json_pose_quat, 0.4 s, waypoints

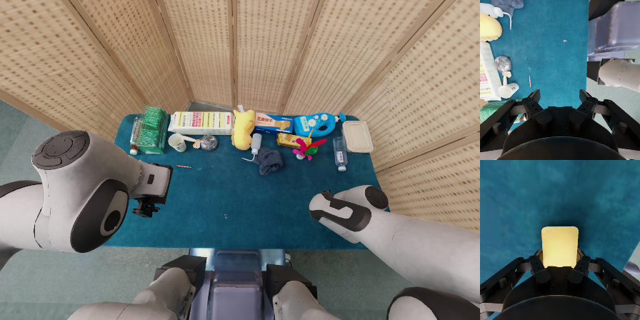R 376 -385 22, 1 1 -100, -94 -34 -1, 67. L 329 260 309, -1 1 -100, -100 -1 1, 85. Camera 253 2 853, 37 3 -93, 9 -100 0
{"right": {"position": [0.376, -0.385, 0.022], "rotation": [0.004, -0.819, 0.573, -0.001], "gripper": 0.067}, "left": {"position": [0.329, 0.260, 0.309], "rotation": [0.000, 0.712, -0.702, -0.007], "gripper": 0.085}}

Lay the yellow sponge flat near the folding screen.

{"right": {"position": [0.378, -0.387, 0.022], "rotation": [0.003, -0.820, 0.573, 0.002], "gripper": 0.017}}
